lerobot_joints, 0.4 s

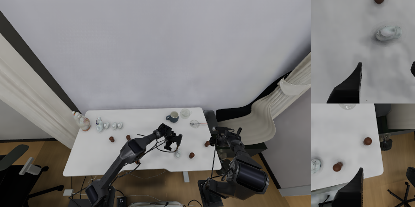R joints -28 83 -40 0 35 -17, 250 -430 232, 24 -14 -96, -17 -98 10, 80. L joints -48 149 -119 -15 56 72, 308 -135 102, -9 -27 -96, -92 39 -3, 89. Camera -54 11 1057, 63 -3 -78, -5 -100 1
{"right_j1.pos": -28.2, "right_j2.pos": 83.2, "right_j3.pos": -40.2, "right_j4.pos": -0.2, "right_j5.pos": 34.7, "right_j6.pos": -17.2, "right_grip.pos": 80, "left_j1.pos": -47.6, "left_j2.pos": 149.4, "left_j3.pos": -118.9, "left_j4.pos": -15.0, "left_j5.pos": 56.0, "left_j6.pos": 71.9, "left_grip.pos": 89}

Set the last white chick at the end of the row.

{"right_j1.pos": -28.2, "right_j2.pos": 83.2, "right_j3.pos": -40.2, "right_j4.pos": -0.2, "right_j5.pos": 34.7, "right_j6.pos": -17.2, "right_grip.pos": 80, "left_j1.pos": -50.9, "left_j2.pos": 150.0, "left_j3.pos": -118.1, "left_j4.pos": -18.2, "left_j5.pos": 53.9, "left_j6.pos": 69.3, "left_grip.pos": 90}
